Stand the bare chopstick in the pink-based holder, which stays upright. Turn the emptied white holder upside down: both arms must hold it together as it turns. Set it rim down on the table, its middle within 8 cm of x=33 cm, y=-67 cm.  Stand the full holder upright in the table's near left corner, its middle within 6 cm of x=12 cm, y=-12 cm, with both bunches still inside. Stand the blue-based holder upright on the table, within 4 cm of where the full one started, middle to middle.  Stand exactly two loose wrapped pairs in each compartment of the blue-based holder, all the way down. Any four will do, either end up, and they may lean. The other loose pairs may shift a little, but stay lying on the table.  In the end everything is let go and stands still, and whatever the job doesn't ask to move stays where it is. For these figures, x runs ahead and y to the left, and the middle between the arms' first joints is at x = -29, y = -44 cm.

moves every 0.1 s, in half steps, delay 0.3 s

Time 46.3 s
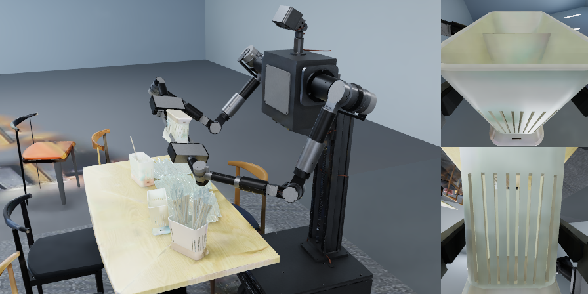C520 R450650728531551420589514543066e493669788 L454655713462469587411486456072e565676612

R496498499505500489500 L502502500506500489500
hold
hold
hold
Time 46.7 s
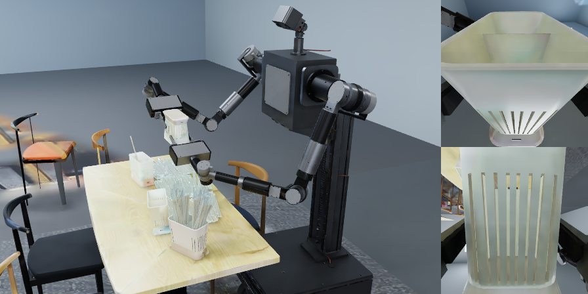C520 R449650727538551423590498544066e490666787 L455655713458468585410502456072e567677611

L500502500498500500514
L500502498498500500511
hold
hold
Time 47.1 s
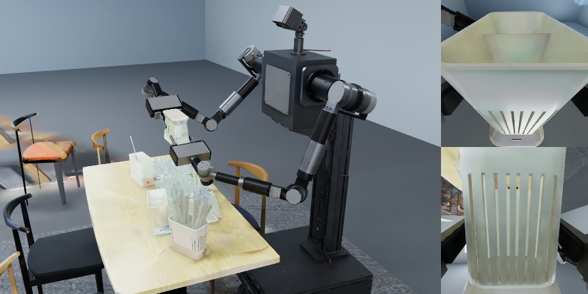C520 R449649727538551423590499544066e490666786 L455656713458469585410502456078e567677611

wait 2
L504492493497500497500
L507484485493500496500
L510484482489500495500
L512484480489500495500
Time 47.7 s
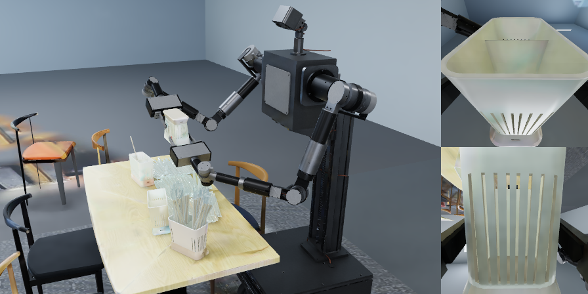C520 R449649727538551423590499544066e490666786 L455656712457471586410503456082e567676608

L512484480488502497500
L510484482489500495500
L510482482491500496500
L512484482491502496500
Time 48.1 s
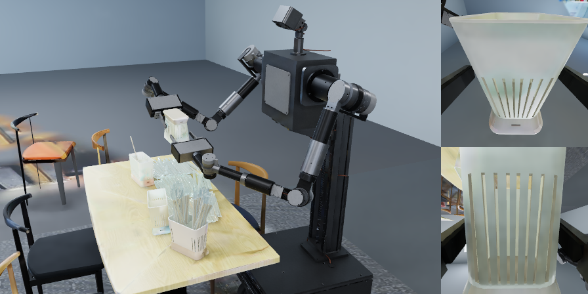C520 R449649727538551423590499544066e490666786 L457652708456479588410503456082e566671596

L509484479489500495500
L509482479488500497500
L510482482488500497500
L510484482489500495500
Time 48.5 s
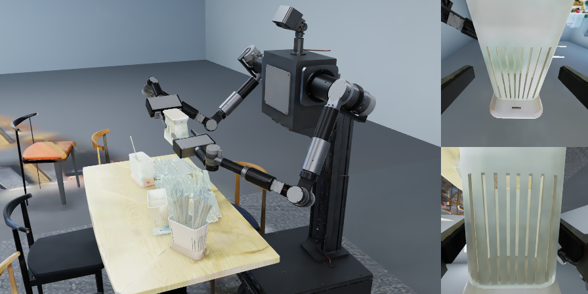C520 R449649727538551423590499544066e490666786 L459649704455488589411504455082e563662583

L506490489492502498500e500482480
L506490489498500502460e511506496
L510484484502500500460
L507488485500500500462
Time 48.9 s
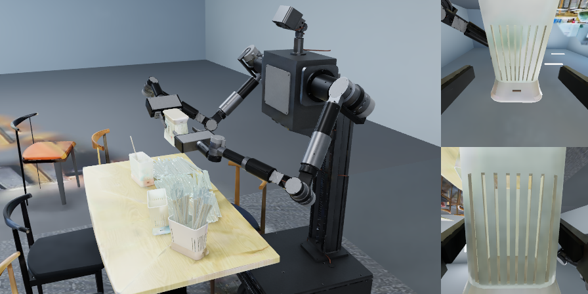C520 R449649727538551423590499544066e490666786 L460645700455496589411502455082e561653574

L499496494500498500475
L500500500500500500495
hold
hold
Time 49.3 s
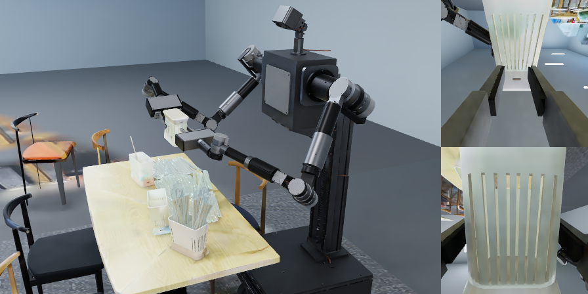C520 R449649727538551423590499544066e490666786 L462643698455495589411502455017e563653572

R489514494500506498500e505506505
R463548480504522493500e521524517
R440586473506540489500e538540531
R433610479509546488500e551548540
R442610492510542490500e547542537
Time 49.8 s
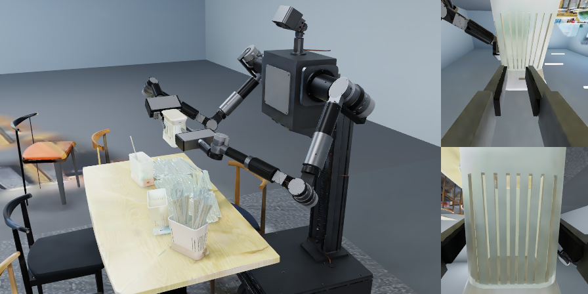C520 R445653725532550420593497536066e492668788 L462643698455495589411502455017e563653572

R466576499508526493500e534526524
R490530500503508497500e512510509
R498504502
hold
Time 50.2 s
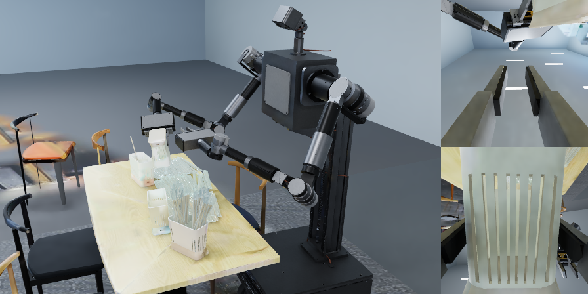C520 R432674722512554417599489507066e499675794 L462643698455495589411502455017e563653572

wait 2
R498504498500502500500e504502499
R492518490502510498500e515508499
R484536480503518497500e525512497
R479552475505524497500e536516496
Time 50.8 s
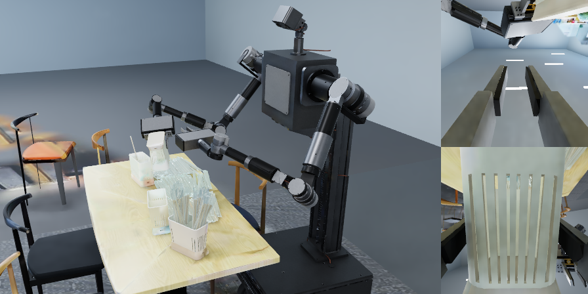C520 R432675722511554417599489506066e502677795 L462643698455495589411502455017e563653572

R475564472507528497500e544520493
R473572472507532497500e553522493
R475576474506538499500e561524493
R476578476506540501500e567524492
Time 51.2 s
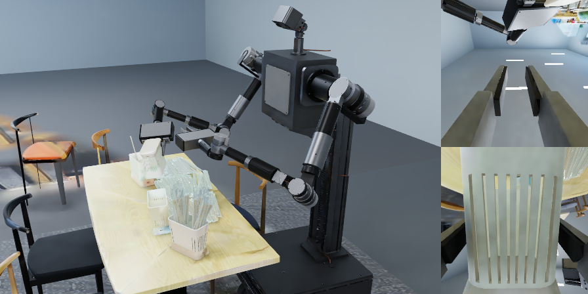C520 R426685717496557418598487486066e508680794 L462643698455495589411502455017e563653572

R480576481503538503500e569520493
R485568486503536505500e569518493
R492558490503536507500e571514493
R495546493500532508500e571512495
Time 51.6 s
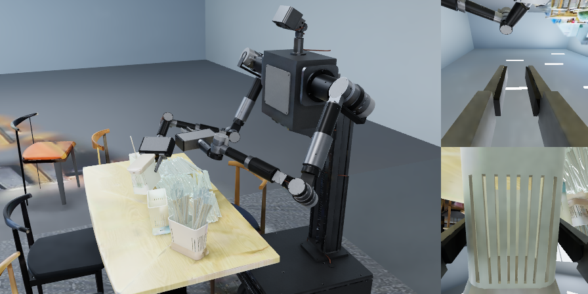C520 R419701712471560426590490457066e522684793 L462643698455495589411502455017e563653572

R501536496498528510500e566508496
R505526497497526512500e562506495
R509518498497522512500e554504495
R509508496496516509500e544502497
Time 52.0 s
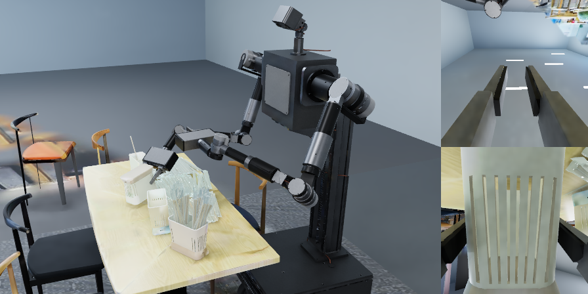C520 R415711712448557437575496434066e535687791 L462643698455495589411502455017e563653572

R509504498497510505500e529500496
R506502499497506503500e517500498
Re506500499
hold
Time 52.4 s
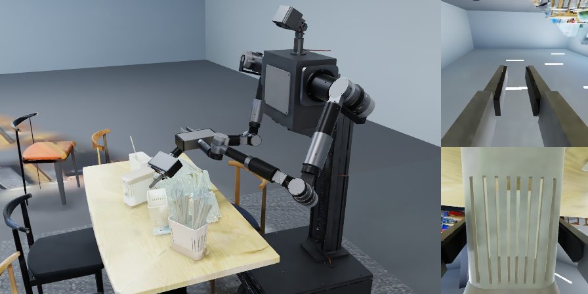C520 R417713711436552443566500425066e545688791 L462643698455495589411502455017e563653572

hold
hold
hold
R500502500500500500490
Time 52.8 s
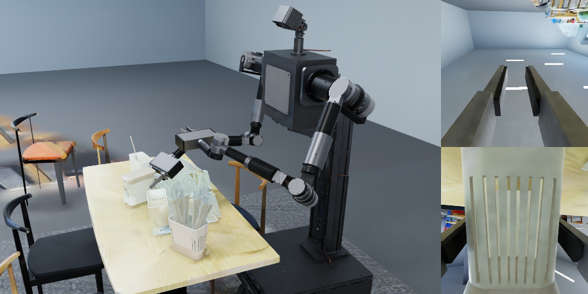C520 R417713711435551444565500424066e547688791 L462643698455495589411502455017e563653572

R500504500
R500506500
R500506500e491504514
R500504498e490504516
R500506500
R500504502
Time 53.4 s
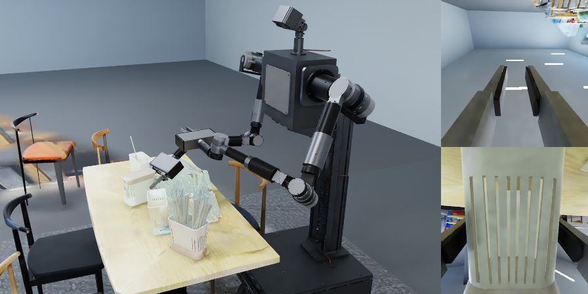C520 R417714711435551443565500424066e547688791 L462643698455495589411502455017e563653572

R500504502
R500504500502500500516
R500502500502500500516
R500500500500500500505
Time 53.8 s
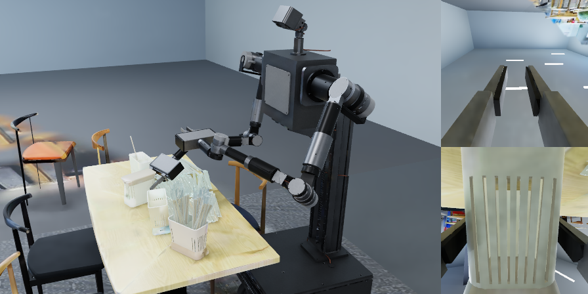C520 R417715711435551444565500424066e546688793 L462643698455495589411502455017e563653572

hold
hold
hold
hold
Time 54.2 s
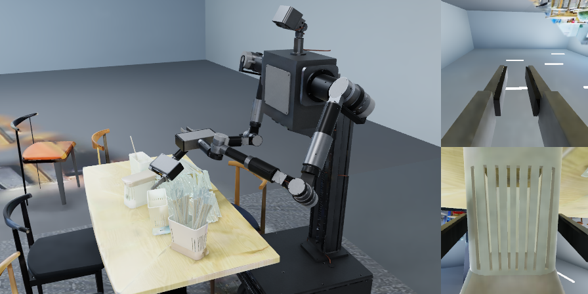C520 R417716711435551444565500424081e547688794 L462643698455495589411502455017e563653572

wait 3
R508494508e507502506
R529476529e529504519
R553460548e553504530
R565450559e566502535
R564456555e561500532
R543472536e540498521
R517490514e516500510
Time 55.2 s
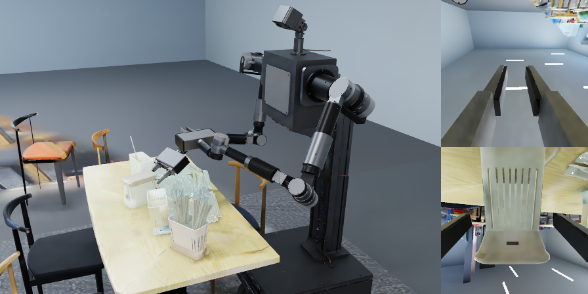C520 R427707720435551444566501425081e554689798 L462643698455495589411502455017e563653572

R502496502
hold
hold
hold
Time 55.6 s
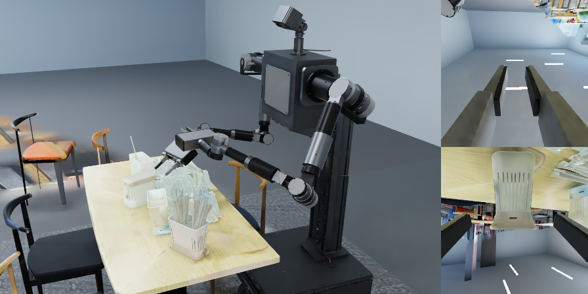C520 R432703724434550444565501424081e561689801 L462643698455495589411502455017e563653572

L503502503498502500500e498498500
L510508510496506501500e497502503
L520516523493510503500e497508512
L530524533491514504500e496514520
L538536541489518504500e495518523
L543546546485520503500e492520529
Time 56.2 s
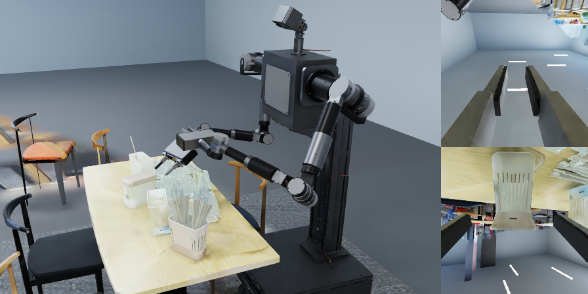C520 R432703724434550444565501424081e561689801 L465645701459497591409500459017e562653574

L547556549479522504500e492522535
L551568548475524503500e491526541
L552578542473524502500e493526543
L552586536469524501500e494528548
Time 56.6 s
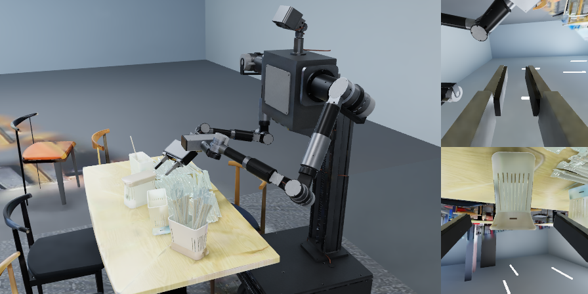C520 R432703724434550444565501424081e561689801 L474655710474509596404493475017e561657580

L547594529465522501500e493528552
L539598519461518500500e492526554
L532600505457514499500e494526554
L526598493458512497500e496526556
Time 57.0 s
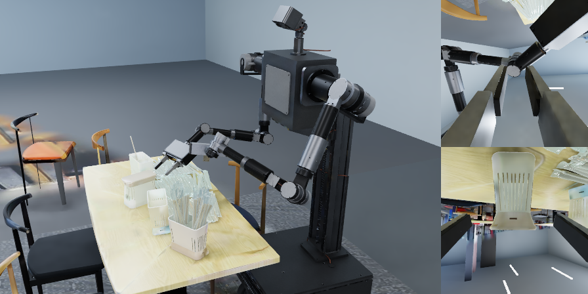C520 R432703724434550444565501424081e561689801 L486676718492533594401488496017e559663590

L518594483456508496500e497524559
L510588473453504498500e497522559
L503576466456500496500e498518557
L500566455456494496500e500516555
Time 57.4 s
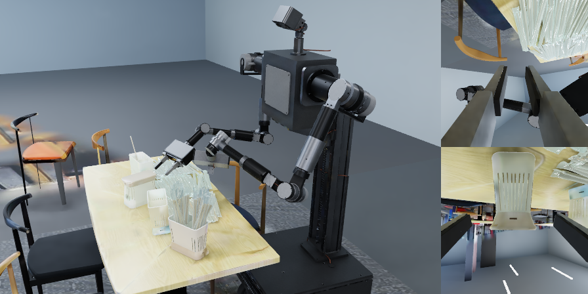C520 R432703724434550444565501424081e561689801 L491699715501564577401491508017e558668602

L498554451458492497500e503516554
L498542452460490495500e501512551
L496530452462488496500e500510547
L496520452467488499500e501508541
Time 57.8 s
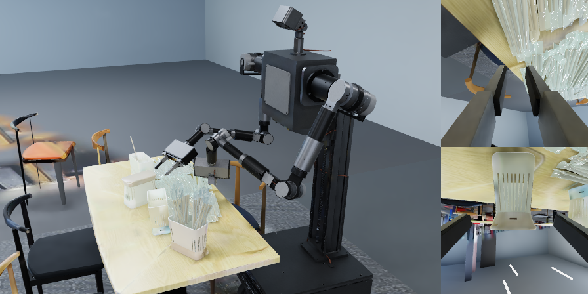C520 R432703724434550444565501424081e561689801 L491714705501587550400497507017e558672613

L497512458471488500500e504508536
L500508463476488499500e501504533
L500502471482490498500e503504525
L501500478486492499500e500502518
